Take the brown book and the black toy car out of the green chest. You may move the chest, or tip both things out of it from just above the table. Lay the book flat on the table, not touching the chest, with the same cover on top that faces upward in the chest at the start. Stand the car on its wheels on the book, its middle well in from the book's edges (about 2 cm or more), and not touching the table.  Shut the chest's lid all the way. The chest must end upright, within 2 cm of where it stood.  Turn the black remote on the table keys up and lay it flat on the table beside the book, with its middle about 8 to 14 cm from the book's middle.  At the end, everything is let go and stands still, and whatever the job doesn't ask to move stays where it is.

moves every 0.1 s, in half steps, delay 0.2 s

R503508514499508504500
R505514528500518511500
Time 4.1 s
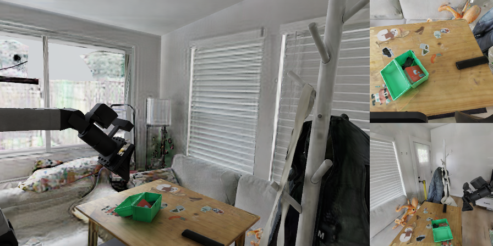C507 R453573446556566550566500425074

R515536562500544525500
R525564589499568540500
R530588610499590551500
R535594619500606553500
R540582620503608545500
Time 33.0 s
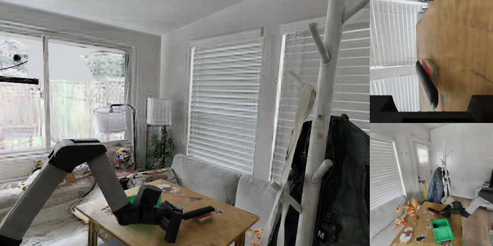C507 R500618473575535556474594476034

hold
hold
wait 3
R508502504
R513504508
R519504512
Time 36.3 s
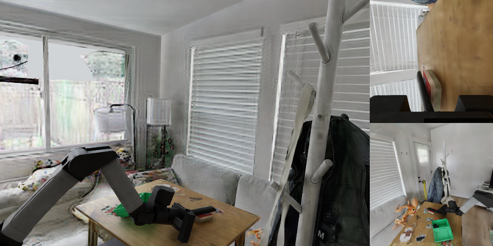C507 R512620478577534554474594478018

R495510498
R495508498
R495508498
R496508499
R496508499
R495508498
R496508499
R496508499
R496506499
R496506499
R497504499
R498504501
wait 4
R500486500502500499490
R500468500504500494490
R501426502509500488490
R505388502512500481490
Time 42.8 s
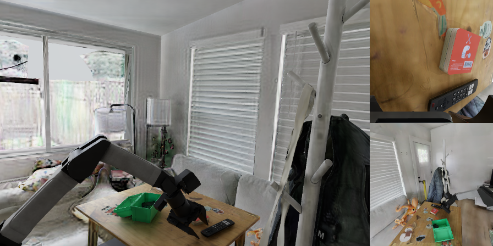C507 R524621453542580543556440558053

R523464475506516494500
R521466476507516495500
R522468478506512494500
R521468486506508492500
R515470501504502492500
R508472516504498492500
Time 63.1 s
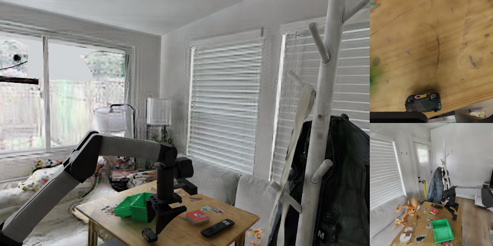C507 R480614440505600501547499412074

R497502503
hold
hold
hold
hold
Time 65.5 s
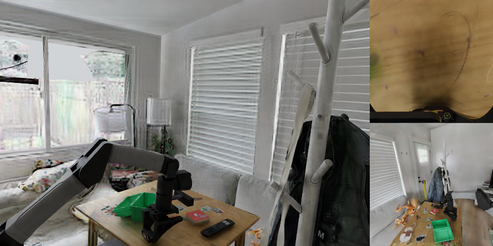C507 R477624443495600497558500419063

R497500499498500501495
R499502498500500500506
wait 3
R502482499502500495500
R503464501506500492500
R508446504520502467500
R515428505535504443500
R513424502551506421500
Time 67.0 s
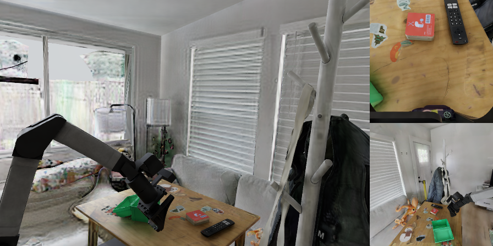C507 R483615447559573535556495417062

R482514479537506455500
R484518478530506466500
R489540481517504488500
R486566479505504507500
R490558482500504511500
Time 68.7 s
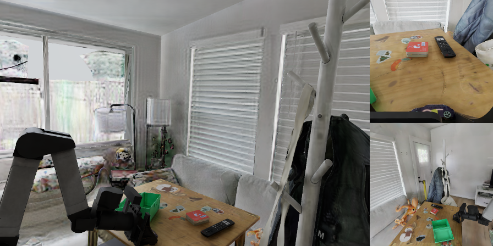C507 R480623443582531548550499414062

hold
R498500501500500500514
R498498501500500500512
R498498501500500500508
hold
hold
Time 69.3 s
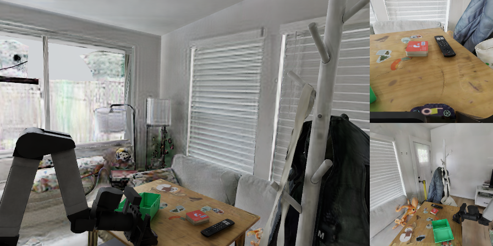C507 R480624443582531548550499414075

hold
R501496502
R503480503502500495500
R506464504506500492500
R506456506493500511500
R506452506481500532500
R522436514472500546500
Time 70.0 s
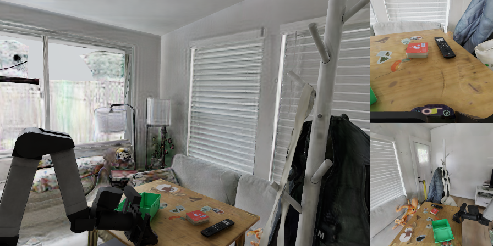C507 R479624442581534547550499414074

R533430520468500554500
R538434523464500559500
R541450526461500564500
R535482522458500568500
R530500519458500568500
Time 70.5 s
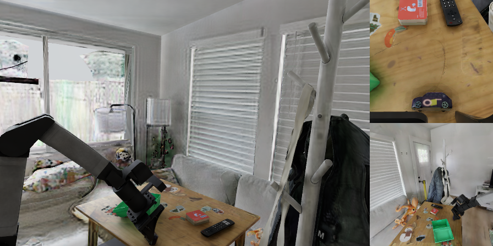C507 R476618441549582528551499414074

R530508519465500557500
R533512520472498546500
R527522518480498533500
R522536515486498522500
R514540510491498512500
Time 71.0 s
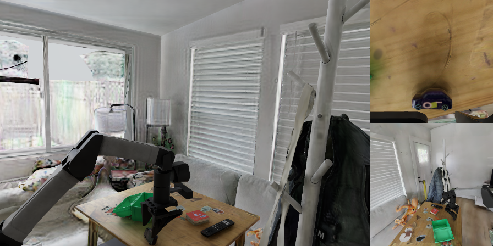C507 R477617441499600499551500414074

R509538507494498506500
R508524506
R509514507
R507508508
R506508506
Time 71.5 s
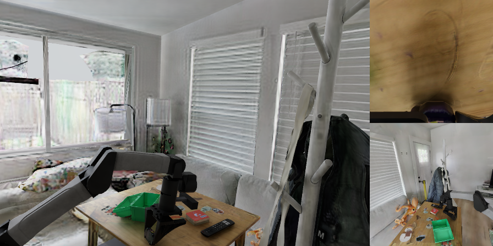C507 R478623442489599493551500414074

R506508504
R504508505
R503506501
hold
hold
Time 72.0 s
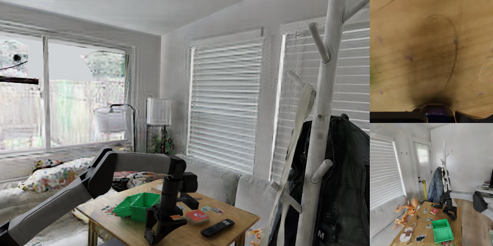C507 R479624442489599493551500414074

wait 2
R502500499500500500495
R502500499500500500495
R500500500500500500492
R497500499500500500492
R497502499500500500492
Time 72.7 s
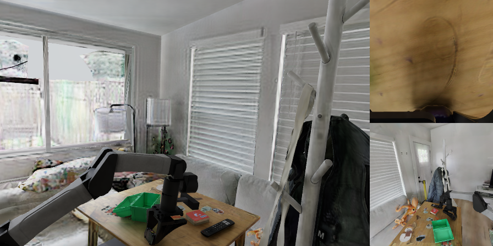C507 R479624442490599493551500414066

R497502499500500500492
R495500498499500503495
R495500498499500503495
R500486500501500497506
R503470501504500492500
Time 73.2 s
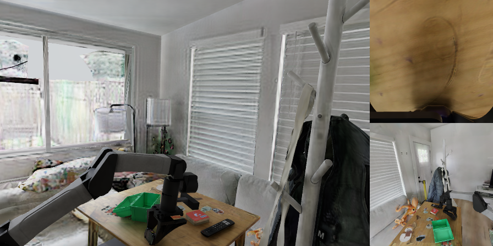C507 R479624442490599493551500414062

R506428504511500483500
R510384505516500473500
R535366528532498451500
R554366547542498432500
R567400564551496421500
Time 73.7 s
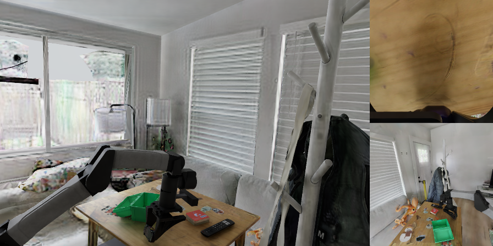C507 R480619443495600497551499414062

R568438574552494418500
R562470580553494420500
R555484578550492425500
R554488576550494425500
R558482575552494425500
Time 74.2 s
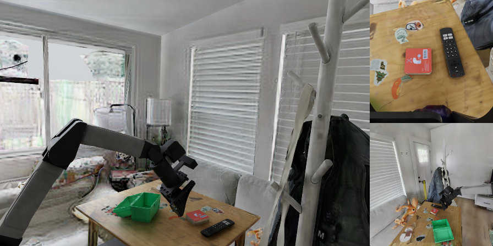C507 R502605460557574535553499415062

R552480569548494430500
R550496565540494439500
R538544554528494458500
R531574546519496470500
R518580532508496487500
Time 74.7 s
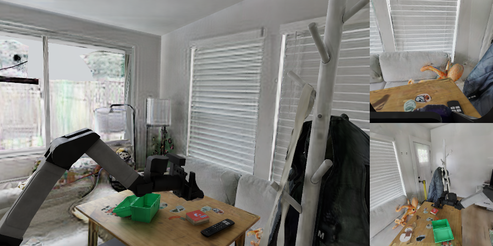C507 R519597476583507555555499416062

R510564524
R510524518501498496500
R510496518502498495500
R510488518502498495500
R508492516
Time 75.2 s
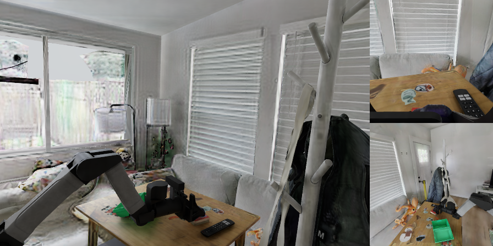C507 R521616479583502556556499417062

R507502514501498497500
R505508515
R505506515499498498500
R505504515
R505504513
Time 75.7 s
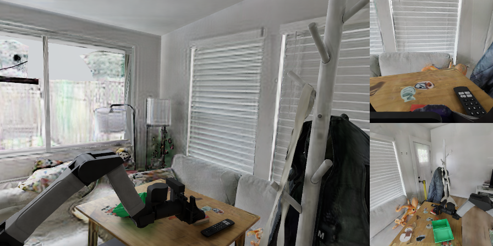C507 R521618479583502556556499417062

R505502513
R504502511
R505502513
R505502513
R504502511
R501502510
R500504506
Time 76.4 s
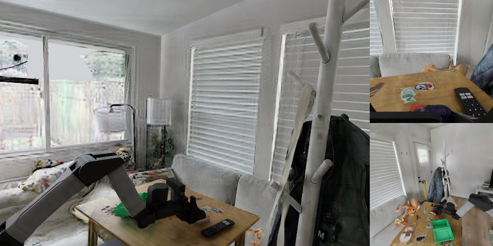C507 R522618480583502556556499417062

R499502504
hold
hold
hold
R500502500498500501514
R500502500498500501512
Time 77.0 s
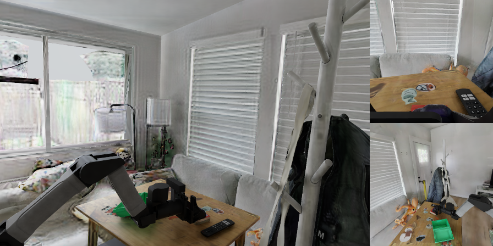C507 R522618481583501556556499417062

R500500500500500500508
R502492499
R502488499
R502490499
R502490499
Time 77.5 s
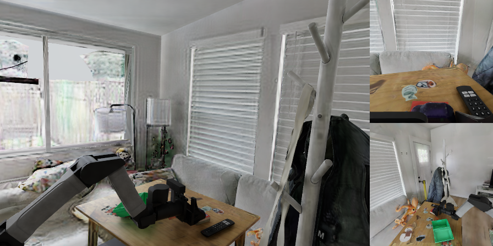C507 R521620481583503556556498417074

R502472499503500497500
R502458499504500494500
R502414499511500488500
R500370500514498480500
R478342497504494469500
R453332493494490460500
R407378484468484452500
R373434483444478448500
R347480481425474442495
R338492478416470434495
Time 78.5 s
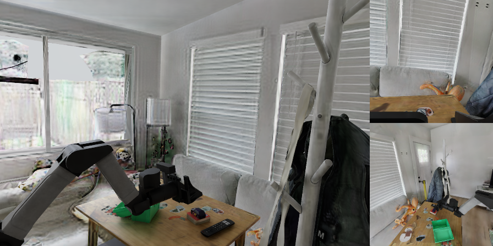C507 R515596479579488560558483420074

R335484475419468425492
R336472475422466417492
R336472475427464411492
R336478473430462408492
R338480472437462405495
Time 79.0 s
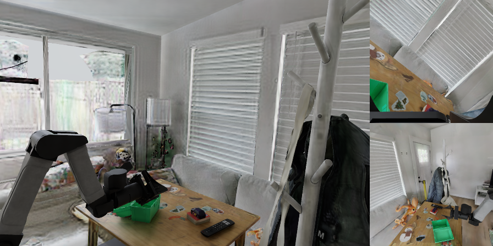C507 R482597475561496579554429455058

R340482473444462405492
R361488477451464415492
R376494478457466424492
R411516480464474445500
R433540485468480464500
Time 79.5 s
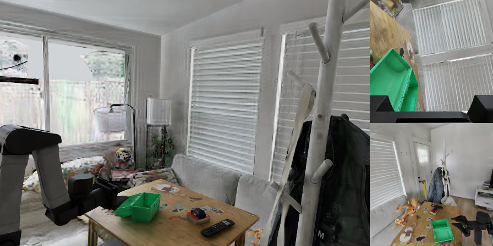C507 R451595471538503593513401498039

R462566488470488487500
R475584490471492502500
R484590491474496509500
R485588493475496513500
R488568502481498511500
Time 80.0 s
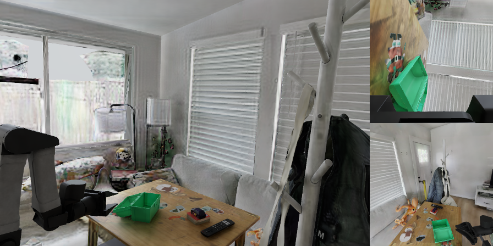C507 R443604470530516594497402518036

R493550511486498509500
R499532515491498505500
R504520518495500504500
R501512510
R501506504
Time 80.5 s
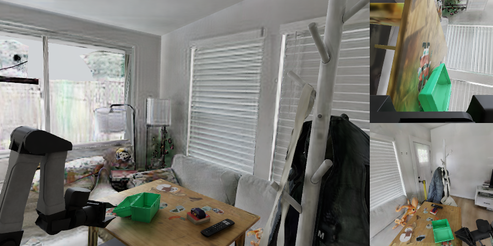C507 R441616472526529592503404529036

R501504497
R503502497
R501502497
R501502497
hold
hold
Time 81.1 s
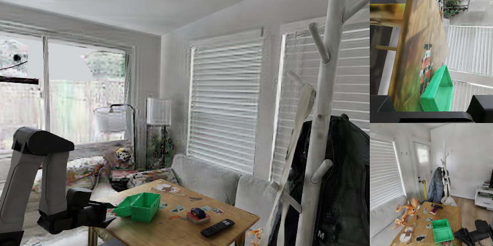C507 R441617473525530592504405530036

hold
hold
R502498506
R502498512
R504498518
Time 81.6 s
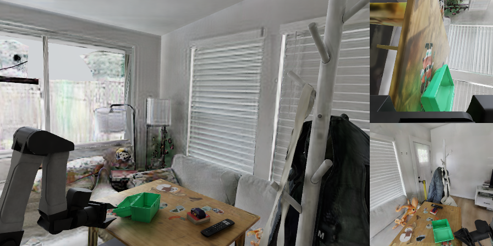C507 R441618473526530592504405530036

R505498520
R505504520
R505506520
R504504518
R505502515
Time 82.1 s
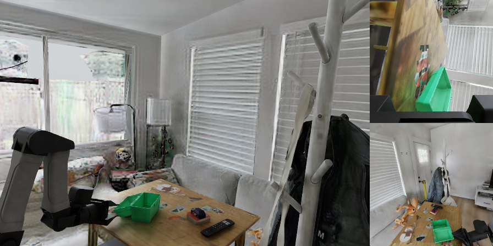C507 R442617477525529592503404529036

R502496512503502501500
R499490509
R496486508505502502500
R496478508507502502500
R497472510511502500500
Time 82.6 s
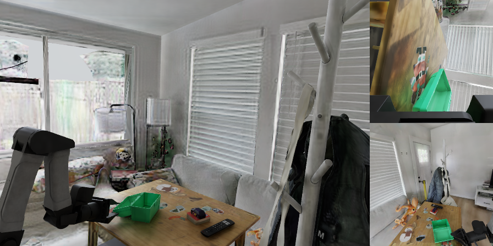C507 R442616479526530592504405530036

R497466510510500499500
R499468509510500499500
R502470506509500497500
R504476505508500497495
R504476505508500497495
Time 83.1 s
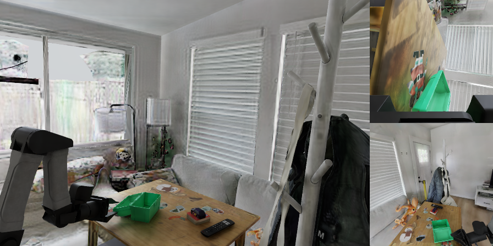C507 R441616480526529592505404528036

R504476505508500497493
R504476505508500497493
R502476506508500497495
R501482504506500498493
R501490502504500499493
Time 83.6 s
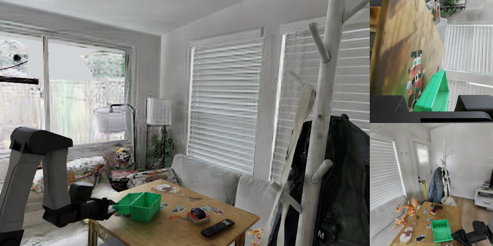C507 R441614480526527593505404527022

R500496500500500500493
R500500500500500500495
R500502500500500500495
R500502500499500498495
R500502500499500498495
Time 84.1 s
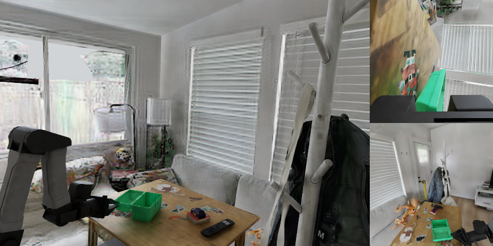C507 R441612481526525593505403525010

R500502500497500499495
R500504500498500501507
hold
hold
hold
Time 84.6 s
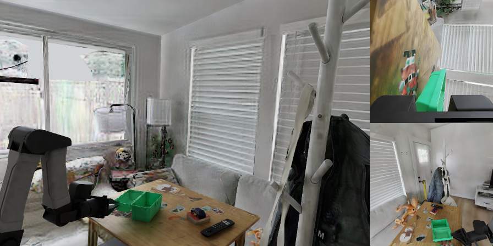C507 R441612481526525593505403525010

R500496500501502510500
R500492500503504520500
R501474497511506549500
R503462497518508574500
R505450496527506601500
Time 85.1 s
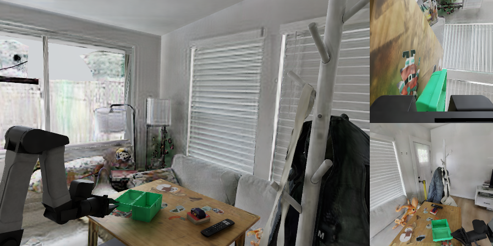C507 R441612481526528593510404526010

R511444494533506618500
R513442493540498628500
R509444495544488633500
R504454494540484639500
R500464494535480642500
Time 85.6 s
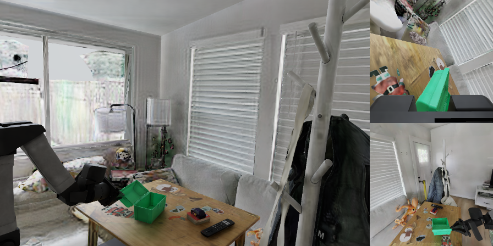C507 R447603479516524596566425508010

R502484493525482644500
R506498487517482646500
R514510485512484638500
R519516483508484633500
R517528481501484618500
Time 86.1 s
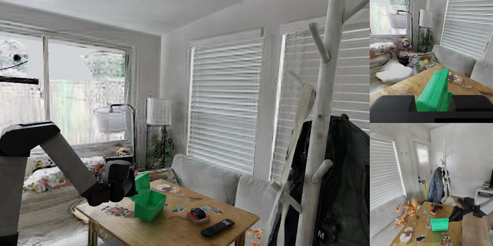C507 R456595478502506600600494499010

R516534480496484605500
R509530482494486579500
R501528485494488561500
R493526487493490541500
R490524489495492529500
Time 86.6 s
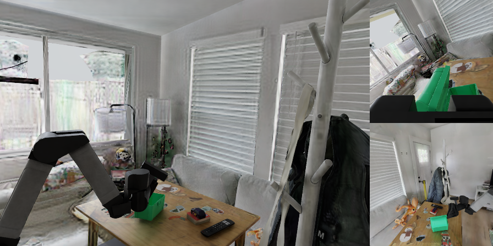C507 R463596477495500600587549504010

R490524489496492518500
R494524489496494514500
R496524489496496512500
R497524491496496512500
R497520492497496510500
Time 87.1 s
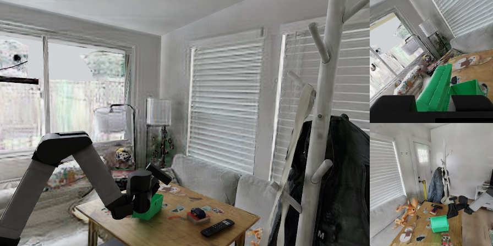C507 R462597477492501600581558506009

R498516494498498507500
R499510498
R500504500
hold
hold
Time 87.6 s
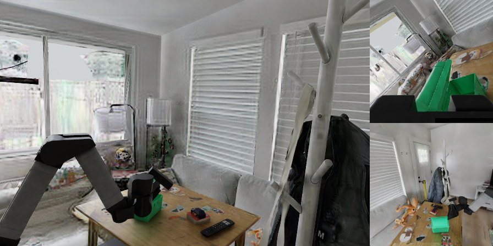C507 R461599475490502599578562507010

hold
R502504499499502509514
R506506500498504518510
R514512497494508542500
R522514497491510565500
R530516494491514577500
R532518495492516586500
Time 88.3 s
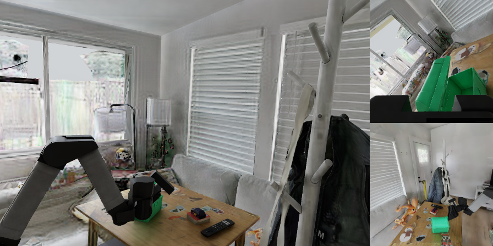C507 R461602475490503599570572505018

R527516497495516578500
R525512498498516566500
R521502493498514549500
R519498487499512534500
R515494478500508517500
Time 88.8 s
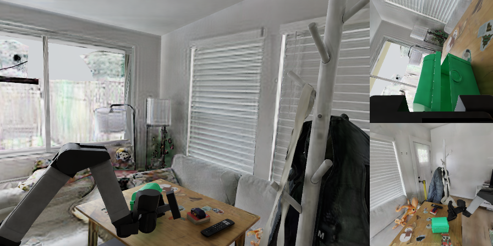C507 R464608474496505600529596497020

R510498469501506508500
R505496466
R498494465
R488466472499500492500
R485432482499500479500
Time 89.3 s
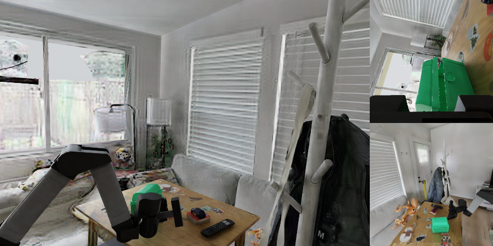C507 R468607469501504600520598496020

R482420485489502463540
R486420484481504452540
R490438482474506439540
R500452483474508431518
R507452478453510415505
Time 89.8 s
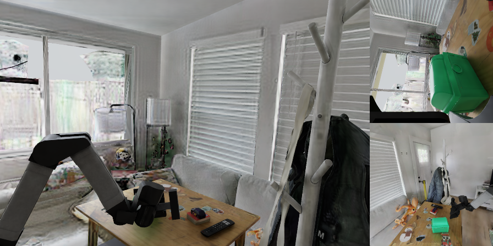C507 R464599465501515599519597486062

R510442475433514400500
R519432468420514382500
R525432468415512377500
R530448460416516392500
R532462451416520406500
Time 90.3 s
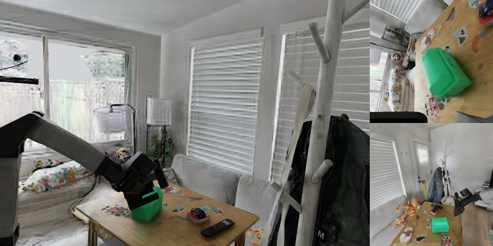C507 R459592460516548586548573451074

R532468451427522424500
R528464452439522434500
R528460458457518449500
R521460463469514460500
R518460473481510471500
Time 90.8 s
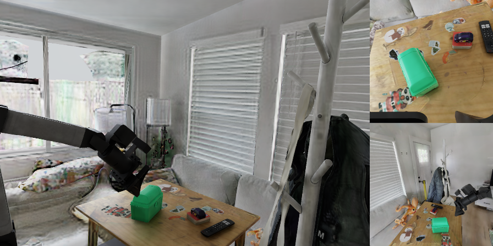C507 R459589456546568557567517427074

R510462482490506478500
R505462490497502484500
R502462493500500487500
R499462496500498487500
R497462497502498489500
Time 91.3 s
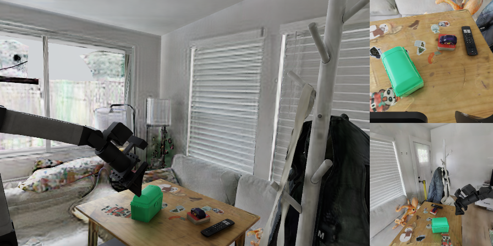C507 R462588452555569547564502423074

R497466499502498489500
R500480500502498493500
R500494500
hold
R498504501
